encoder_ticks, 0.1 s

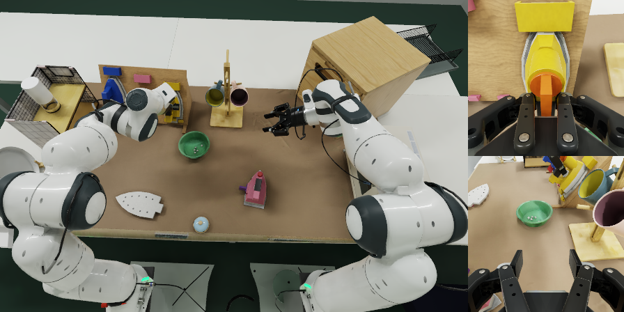R joints 9 8 -5 -117 71 115 -117, 584 -138 206, 10 86 -50, 99 -12 0, 64. L joints -7 11 -4 -121 15 167 -18, 700 283 143, 59 -3 -81, -6 -100 0, 25. Camera -28 -24 1046, 48 1 -88, 3 -100 1
2146,2139,1991,713,2855,3356,717,64,1966,2176,2000,670,2220,3953,1841,25

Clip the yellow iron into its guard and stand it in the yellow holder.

2146,2139,1991,713,2855,3356,717,64,1960,2172,2009,657,2224,3973,1834,0
